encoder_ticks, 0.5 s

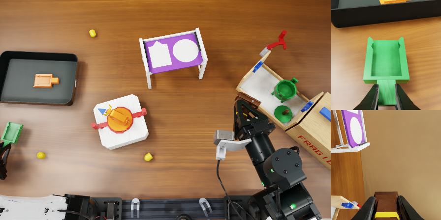R joints 23 19 18 -6 7 -84, 242 -164 248, 95 29 -13, 15 -6 99, 24. L joints 83 117 59 -42 58 102, 188 516 44, 83 -22 -51, -26 -97 0, 18. Camera 29 22 903, 30 0 -95, -1 -100 0
2315,2265,2249,1984,2129,1089,24,2990,3376,2719,1565,2710,3204,18

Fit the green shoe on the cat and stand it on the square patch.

2364,2308,2246,2004,2142,1083,7,2928,3301,2624,1552,2781,3283,3
